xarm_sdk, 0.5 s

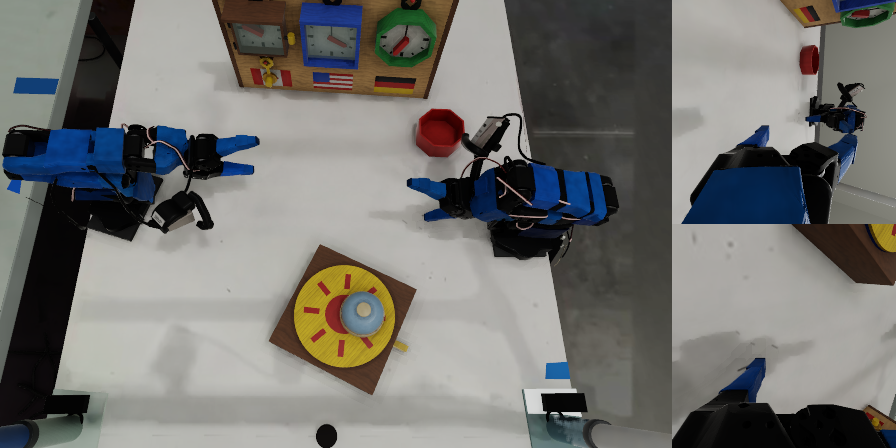R -2 -163 45, 0 60 -80, -4 80 60, 114. L 39 105 93, 17 -87 -45, 3 -45 89, 73. Camera -258 -45 623, 37 2 -93, 7 -100 0
right.set_servo_cartesian([-1.6, -163.3, 44.6, 143.1, 1.1, -178.0])
right.set_gripper_position(850)
left.set_servo_cartesian([38.8, 104.8, 92.6, 117.0, -2.8, 9.7])
left.set_gripper_position(544)

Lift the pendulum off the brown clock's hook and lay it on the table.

left.set_servo_cartesian([115.3, 120.0, 68.5, 107.6, -5.3, 29.2])
left.set_gripper_position(207)
